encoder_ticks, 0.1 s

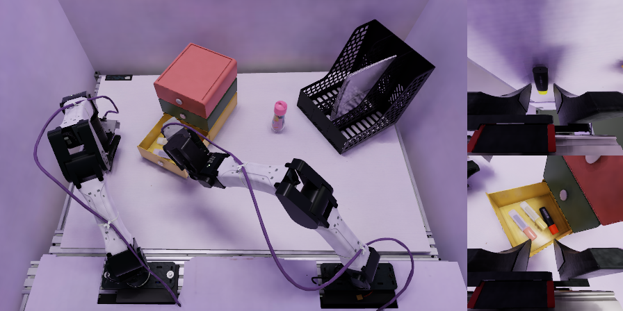R joints 61 132 103 -3 30 2, 366 189 98, 79 39 -47, 54 -80 25, 50. L joints 22 137 110 -72 -4 28, 348 480 17, -17 1 -99, -9 -100 1, 49. Camera -171 25 972, 50 2 -86, 1 -100 -1
2742,3554,3220,2009,2392,2073,50,2300,3601,3295,1230,2004,2362,49

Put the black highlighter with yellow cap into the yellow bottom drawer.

2754,3454,3078,2125,2482,2104,50,2299,3599,3298,1231,2004,2361,50
